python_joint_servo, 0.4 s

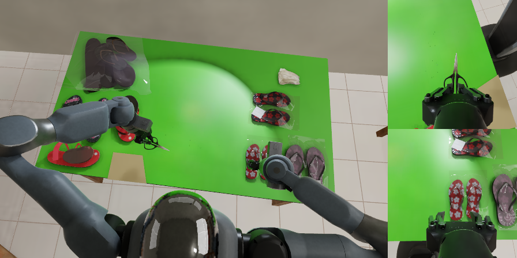R joints -138 -3 93 139 144 -28 68, 307 -282 146, 26 -2 -97, -8 -100 0, 65. L joints -62 -44 118 -107 -43 12 45, 388 182 107, -7 -24 -97, -95 31 -1, 13. Camera 45 -17 1257, 34 1 -94, 7 -100 1
right.servo_j([-2.410, -0.060, 1.619, 2.424, 2.511, -0.480, 1.195])
right.gripper.move(0.065)
left.servo_j([-1.077, -0.770, 2.056, -1.863, -0.745, 0.211, 0.788])
left.gripper.move(0.013)

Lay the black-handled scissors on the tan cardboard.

left.servo_j([-1.327, -0.302, 2.260, -2.021, -0.482, 0.289, 0.939])
left.gripper.move(0.000)
